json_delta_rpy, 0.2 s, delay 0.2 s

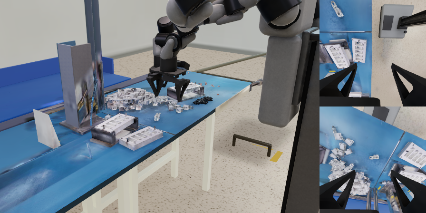R 457 30 139, 0 0 -100, -34 94 0, 89. L 307 189 181, 0 1 -100, -100 -3 0, 89. Camera -277 1014 537, 56 -75 -36, -80 -60 1

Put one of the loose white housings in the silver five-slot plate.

{"right": {"position": {"x": -0.4, "y": 0.2, "z": -19.8}, "rotation": {"roll": 0.1, "pitch": -0.1, "yaw": -0.1}, "grip": 0.64}}
